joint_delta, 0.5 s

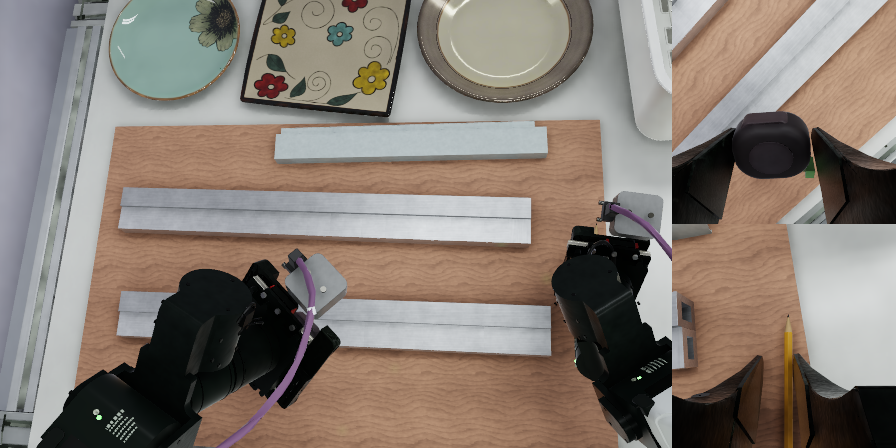R joints 33 96 34 23 34 26, 355 -167 29, 84 -10 -53, -14 -99 -3, 23. L joints -30 62 46 -35 9 12, 235 151 132, 46 -45 -77, -71 -71 -1, 58. Camera 148 -3 841, 28 16 -95, 5 -99 -15

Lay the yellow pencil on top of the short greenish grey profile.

R502484496475516506477 L500500500500500500479
